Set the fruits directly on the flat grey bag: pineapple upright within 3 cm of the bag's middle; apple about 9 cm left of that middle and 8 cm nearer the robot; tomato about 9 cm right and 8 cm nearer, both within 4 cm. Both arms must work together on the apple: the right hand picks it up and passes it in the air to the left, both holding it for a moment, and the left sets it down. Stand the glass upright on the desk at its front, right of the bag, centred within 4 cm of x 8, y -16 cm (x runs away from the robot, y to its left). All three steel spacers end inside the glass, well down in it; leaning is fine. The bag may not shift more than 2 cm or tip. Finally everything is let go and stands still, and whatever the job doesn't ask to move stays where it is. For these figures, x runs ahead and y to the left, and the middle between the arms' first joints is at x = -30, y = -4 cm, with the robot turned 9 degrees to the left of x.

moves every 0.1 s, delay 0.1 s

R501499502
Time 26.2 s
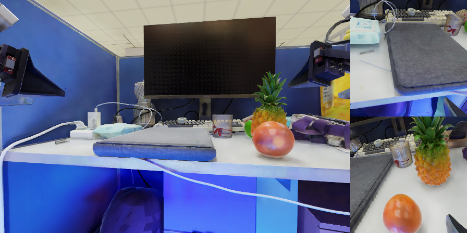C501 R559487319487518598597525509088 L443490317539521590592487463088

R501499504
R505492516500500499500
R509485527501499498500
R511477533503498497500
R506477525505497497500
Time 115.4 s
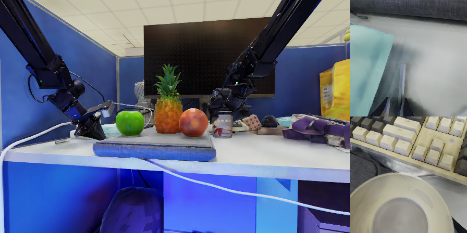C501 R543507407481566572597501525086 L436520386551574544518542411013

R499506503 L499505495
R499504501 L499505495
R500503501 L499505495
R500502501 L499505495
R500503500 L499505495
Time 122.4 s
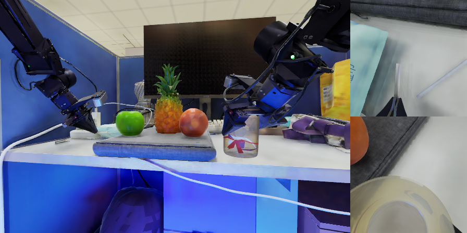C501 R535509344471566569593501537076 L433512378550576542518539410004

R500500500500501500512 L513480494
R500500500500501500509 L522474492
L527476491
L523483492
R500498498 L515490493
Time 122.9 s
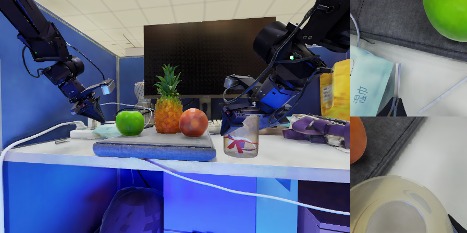C501 R535509344472566570593501536086 L442503376551575542516540410004

R501497497 L510494495498497501497
R504492490 L516490493499498501497
R506487485 L525484491
R507485482 L531481489500500502497
R505492487 L519488493
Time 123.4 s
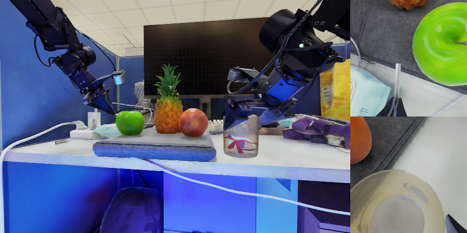C501 R537505340472565570593501536086 L452497372551575542516539410004

R506492485 L518489493502504505497
R508488482 L522486492505509508497
R507489486 L522487493505509508497
R511492487 L523488492505510509497
R516491486500501500500 L524489490505511510497
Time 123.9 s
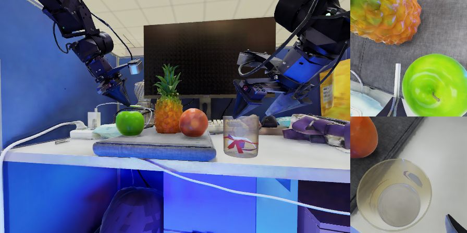C501 R540499334472565571593501535086 L463490368550577539503544410003

R511493489 L519492491504509508497
R513495491501502501500 L521495489505510508497
R518493491502504501500 L524496487507512510497
R513494494501503501500 L519496491506509508497
R513496496501503501500 L519497490506510508497
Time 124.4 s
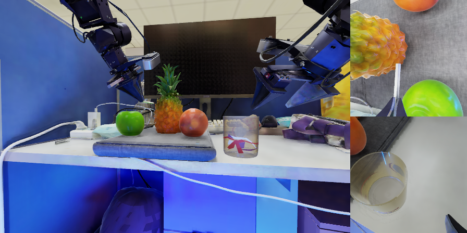C501 R547494330475562574595502530086 L475488362548580535480549415003

R517495495502504501500 L521498489507511510497
R521493495504505501500 L530499485508515511497
R520494496504505501500 L530500485508516511497
R518495496504505501500 L527502487508516512497
R517495497504505501500 L526502487508516512497
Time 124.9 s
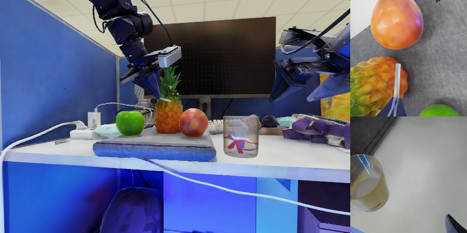C501 R556491328481558580598503521086 L488486356545583534455553429003

R517496498504505501500 L525501488508516512497
R516496499504505501500 L524501489508516512497
R515495499505505501500 L523501490508516512497
R514494500506505500500 L523502490509516511497
R514494501506505500500 L521502490509516511497
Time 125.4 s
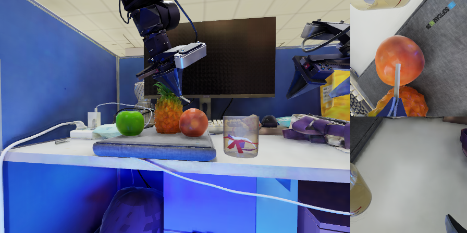C501 R565489327489552585599503511086 L501485350541586532429551451003

R515494501506506500500 L521501491509516511497
R515494501506506500500 L520501492509516511497
R515494501505506499500 L519502492509516512497
R514493500504504499500 L517502492509517512497
R513494500 L516501493509517511497
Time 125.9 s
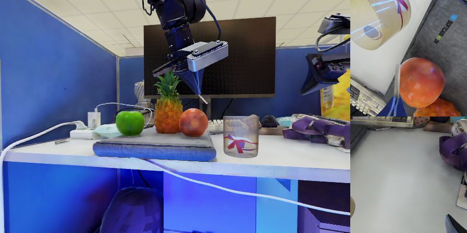C501 R572487327498545589600502501086 L512485345537587532413544480003

R506496500 L515501494509517511497
R500498501 L515502494509517511497
R498498501 L514503494509517511497
R499498501 L513502495509517511497
R499498501 L512502496510517511497
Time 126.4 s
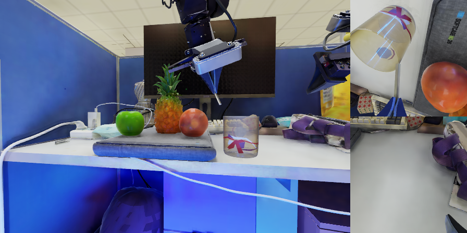C501 R575486327500544590600502499086 L521484342534588532406532511003

R499497501 L512502496510517511497
R499498501 L512503496509515510497
R500498500 L510503497508512509497
L508503498507510508497
L506502500506507506497
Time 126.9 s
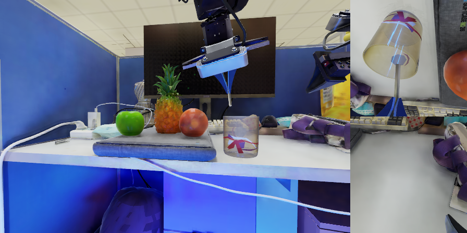C501 R575486327499544590600502500086 L528484339532588534409518537003

L505503500504504504497
L504504501502501503497
L505505501
L505505500
L502504500
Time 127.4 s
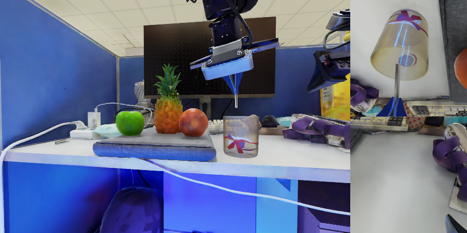C501 R575486327499544590600502500086 L532485339531588535411514543003

L500502501
L498501503
L498502503
L498502502
L498502503
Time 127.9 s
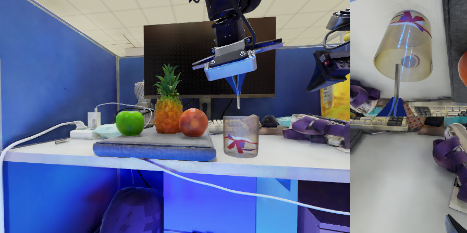C501 R575486327499544590600502500086 L532486338531589535411514544003

L499502502
hold
hold
hold
hold
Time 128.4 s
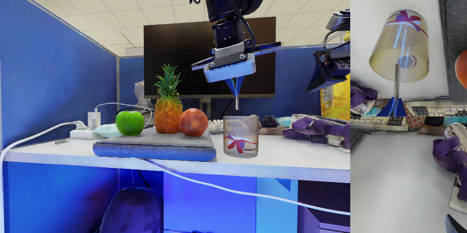C501 R575486327499544590600502500086 L532486339529589536410512543003

L503502500501501499497
L506505501502502499497
L511515506502503500497
L514521511502504500497
L510520509
L507517508
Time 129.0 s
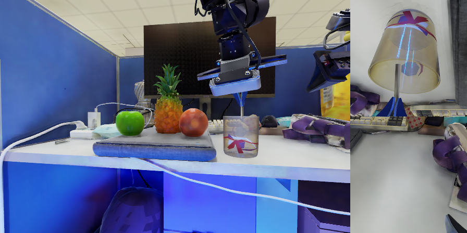C501 R575486327499544590600502500086 L536493341530588536412511546003

L508513509
L508515508
L506514506
L505510506
L504508505
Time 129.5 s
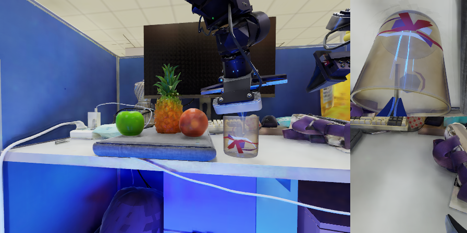C501 R575486327499544590600502500086 L538500344530588537412510546003

L504507504
L504506504
L504506504
L504506504
L503504503
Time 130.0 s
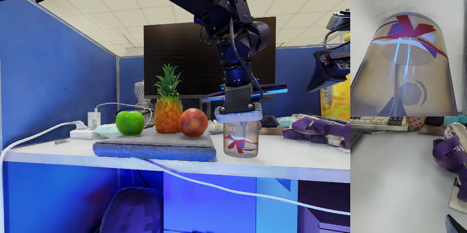C501 R575486327499544590600502500086 L539504345530588537412510546003

L502501502
L501499501
hold
hold
L500500500500501500514
L499500499499500500510
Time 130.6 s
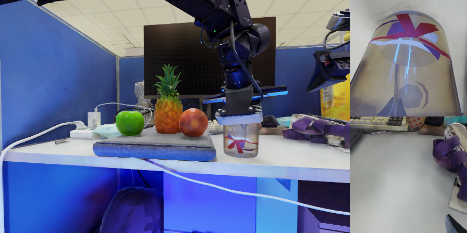C501 R575486327499544590600502500086 L540505346530588537412511546005

L499500499499500500507
hold
hold
hold
L497492496
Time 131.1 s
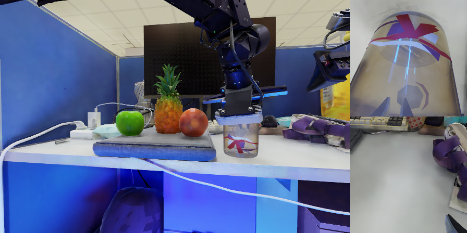C501 R575486327499544590600502500086 L539505346530588536412511546013

L494483493
L489468488500497499500
L485458485499493497500
L475462488498487495500
L466471493497483494500
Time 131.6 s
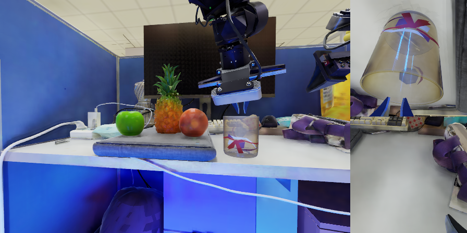C501 R575486327499544590600502500086 L535494341530588536410513542013

L462481499497481494500
L463486504498481493500
L471491505499485494500
L472492506499485494500
L468493506498483493500
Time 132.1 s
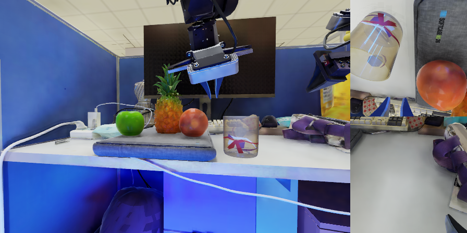C501 R575486327499544590600502500086 L518487340527588539404522517013

L472494505499485494500
L472495507499485494500
L469497507499484493500
L474497506499486494500
L474496507499485493500
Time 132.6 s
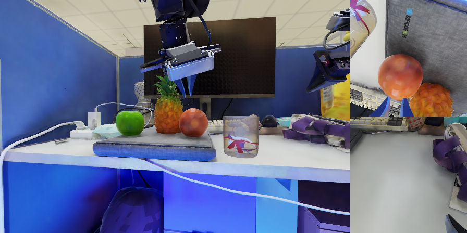C501 R575486327499544590600502500086 L503486342524587543405529493013

L470499507498483493500
L476499506499487494500
L475499507499486493500
L471501507499483492500
L477500507499487494500
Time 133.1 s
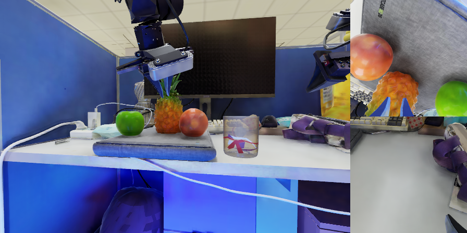C501 R575486327499544590600502500086 L489486344521587545412537471013

L477500508499486493500
L472502508499483492500
L479501506499487494500
L479501507500486494500
L474504508499483492500
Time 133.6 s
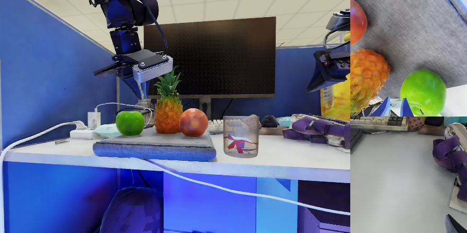C501 R575486327499544590600502500086 L477488346518586548424543451013

L467505511499479491500
L468505511499479490500
L470505510499479489500
L471505510500479489500
L472506510500479490500
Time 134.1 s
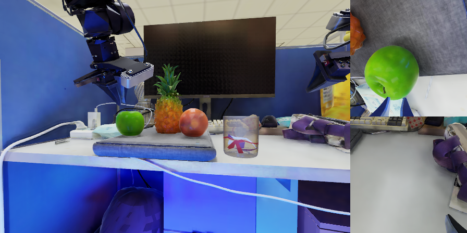C501 R575486327499544590600502500086 L461491350513585551449550430013

L473506510500479490500
L474506510500479489500
L474506510501479489500
L475506510501479489500
L476506510501479490500
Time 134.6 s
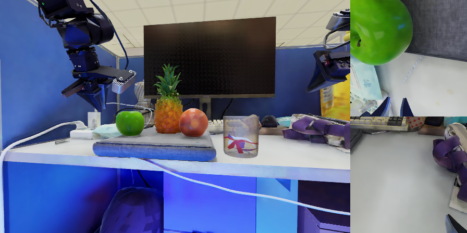C501 R575486327499544590600502500086 L448495354507584553483554417013

L477505509501479490500
L478506509501479490500
L478507509501479489500
L479508509502479489500
L480508508502479490500
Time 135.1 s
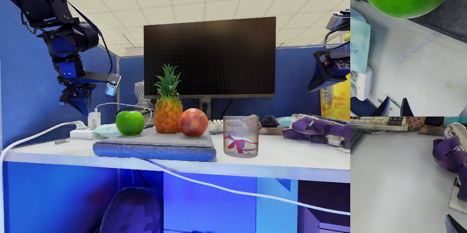C501 R575486327499544590600502500086 L437498357501583556518554418013

L481507509502479490500
L480506509502479490500
L480507508502478490500
L482507507502478490500
L482506507503478490500
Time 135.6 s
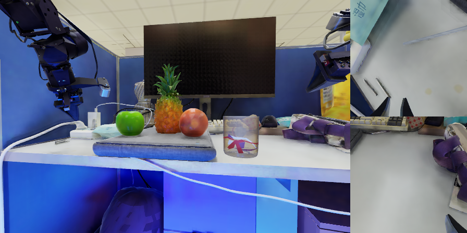C501 R575486327499544590600502500086 L428501360495582557551550431013

L483505507503478490500
L483505507503478490500
L484505507504478490500
L484504507504478491500
L485505506504478491500
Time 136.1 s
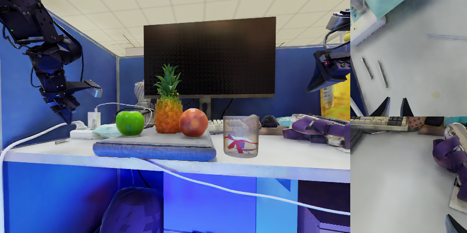C501 R575486327499544590600502500086 L421504362489582557578543454013

L485505506504478491500
L485504507505479491500
L486503506505480491500
L489501505504485494500
L491501505503489496500
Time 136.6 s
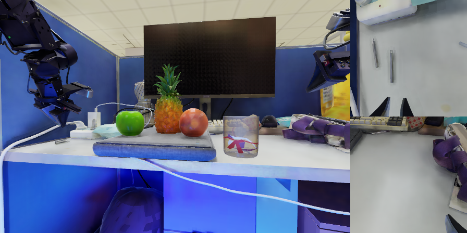C501 R575486327499544590600502500086 L415506364482581556593532482013

L492502505503491497500
L491501506503492497500
L491501505503492497500
L491501505503492497500
L493500505502494498500
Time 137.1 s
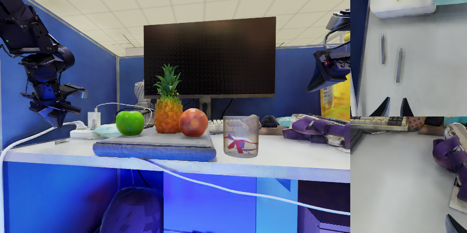C501 R575486327499544590600502500086 L412507365480581556596527495013

L496499504502496500500
L498499503
L498499502
L498499502
L498500502
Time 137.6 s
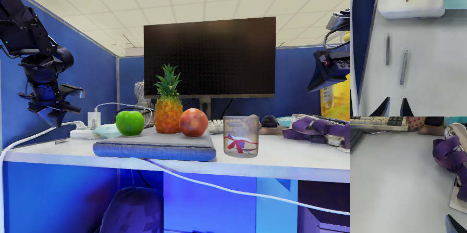C501 R575486327499544590600502500086 L411507366479580556597526499013

L498500501
hold
hold
hold
L497510507499500500507
L495518512499500500507
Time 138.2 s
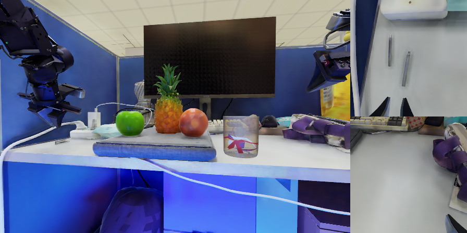C501 R575486327499544590600502500086 L410508367478580556596527500014

L496515510
L497510509
L498509510
L499511508
L500509506
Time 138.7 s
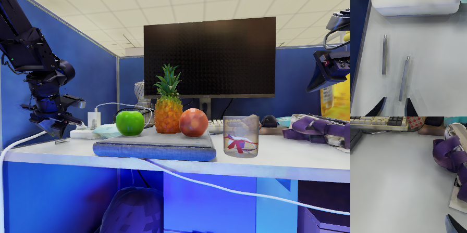C501 R575486327499544590600502500086 L408516370477580555596527501019

L500506506
L499505505
L500505504
L500505504
L500506504
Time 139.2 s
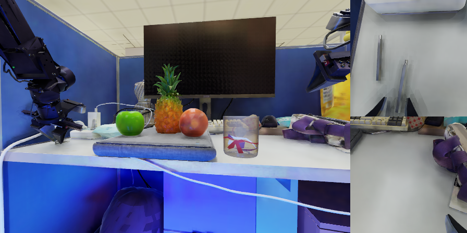C501 R575486327499544590600502500086 L408519372477580555596527501019

L500505503
L501504501
L501504498
L501504498
L502504498
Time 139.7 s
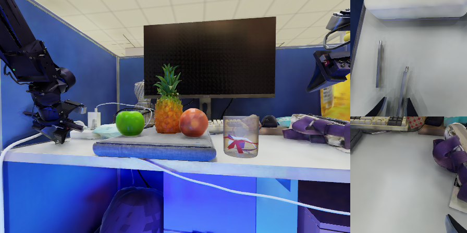C501 R575486327499544590600502500086 L407520373477579557596527502019

L501504498
L501504498
L501504497
L501504497
L501504497
L501503497499500499481
L501504497499500499481
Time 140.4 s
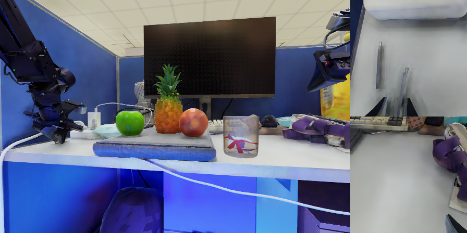C501 R575486327499544590600502500086 L408520374478579557596527501014

L499502498499500500492
L499502498
L499502498
L499502498
L499502498
L499501498
L500501498
L500502498
L500502498
L500501498
L500501498
L500501498
L500490497
L501479496
L504472491
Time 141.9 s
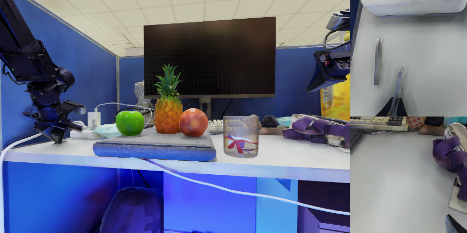C501 R575486327499544590600502500086 L407520372478581555597526500004

L507465492504500500497
L505473498505500500497
L503484503504500500497
L502490506504499500497
L502489508505499500497
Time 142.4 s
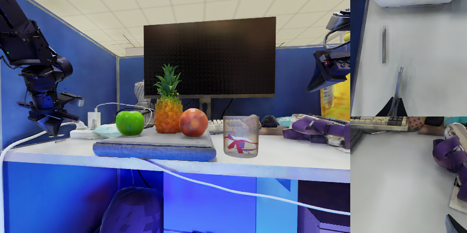C501 R575486327499544590600502500086 L409513366479582552597526498004

L501488509505499500497
L501488509505500500497
L501489508505500501497
L500492506504500501497
L500496504
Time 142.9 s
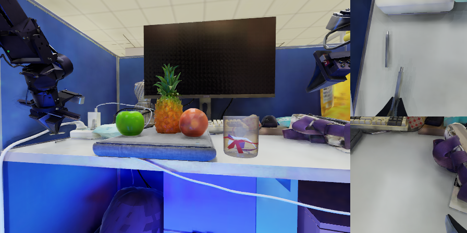C501 R575486327499544590600502500086 L409512368478581555596526500004

L500498501
hold
hold
hold
hold
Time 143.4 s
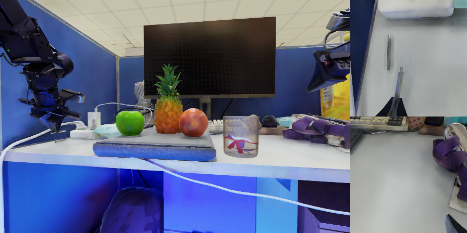C501 R575486327499544590600502500086 L409511368478580556596527500004

L507495498500499498497
L514490496501498497497
L524486493502495492497
L530486490502492489497
L532487489501491488497
L532488489501491487497
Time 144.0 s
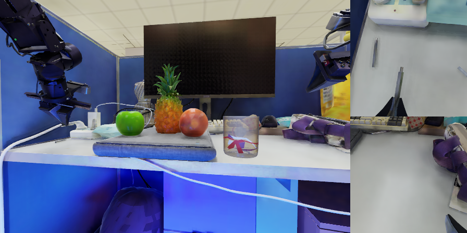C501 R575486327499544590600502500086 L419505367482580558598517507004

L532488488501490487497
L532488489500490487497
L533489489500490487497
L532490488500489487497
L530490488499490488497
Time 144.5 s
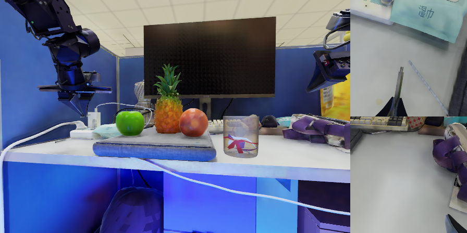C501 R575486327499544590600502500086 L435498363490581558598497520004

L530489489499489488497
L531489489499489487497
L527492490499490488497
L527491490498489488497
L530490489497489487497
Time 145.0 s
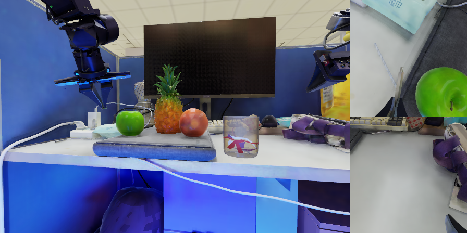C501 R575486327499544590600502500086 L451492359498581558592478534004

L526493490497491489497
L526496489496490488497
L531496488496489487497
L526497490496491489497
L526500490495490489497
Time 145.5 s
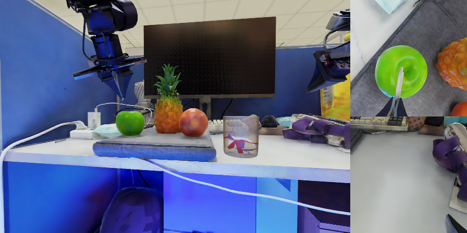C501 R575486327499544590600502500086 L465486355506582557580462547004

L530502489494488487497
L525503491495491490497
L525504491494490489497
L530504491493488487497
L524504492495492490497
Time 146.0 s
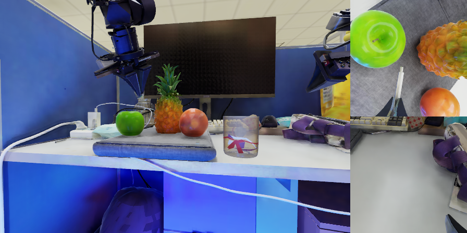C501 R575486327499544590600502500086 L478484352512583554563451561004

L523503492494491490497
L527502492493488488497
L534503489491486485497
L534504489489486485497
L531503490488485485497
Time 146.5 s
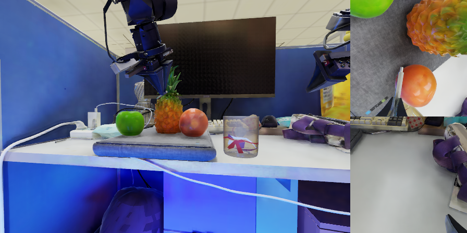C501 R575486327499544590600502500086 L492483349520584550541446574004

L530504490488485486497
L529504490488485487497
L528504490487486487497
L526504490487486488497
L525504491486485488497
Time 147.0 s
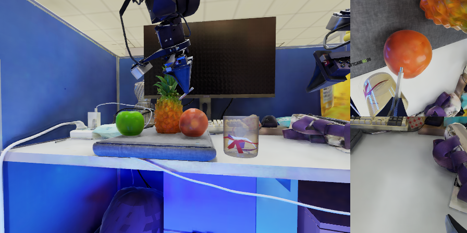C501 R575486327499544590600502500086 L507483346529585543510452587004

L523505491485485489497
L522505491485485489497
L520506491485485490497
L520505491484486491497
L518505491484486492497
